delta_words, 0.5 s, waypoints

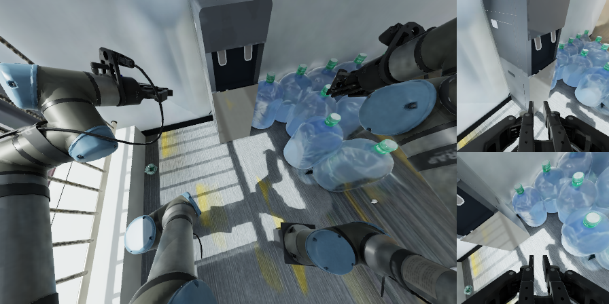R 358 317 409, -11 82 57, 92 30 -26, 17. L -237 308 429, 45 55 70, 85 -2 -53, 19. Camera 1061, -3 87 48, 100 4 0

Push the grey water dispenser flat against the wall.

R right 38 down 27 near 101 tipnear 6 ccw 9 tipright 16 open 55 L left 105 down 35 near 71 tipnear 24 ccw 23 tipleft 7 open 53
